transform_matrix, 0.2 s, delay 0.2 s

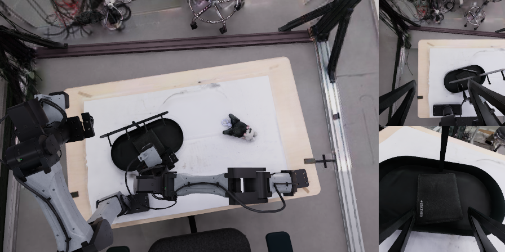R 173 164 41, 68 21 -71, 39 -92 10, 97. L 273 352 308, 46 -1 -89, 1 -100 2, 98. Camera 74 40 1040, 19 -3 -98, -15 -99 0
right matrix: 0.628 0.386 0.675 0.173 0.338 -0.917 0.211 0.164 0.701 0.096 -0.707 0.041; gripper: 0.097
left matrix: 0.886 0.011 0.463 0.273 0.020 -1.000 -0.014 0.352 0.463 0.022 -0.886 0.308; gripper: 0.098

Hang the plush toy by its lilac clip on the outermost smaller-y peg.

right matrix: 0.683 0.420 0.598 0.153 0.323 -0.907 0.269 0.132 0.655 0.010 -0.755 0.088; gripper: 0.098
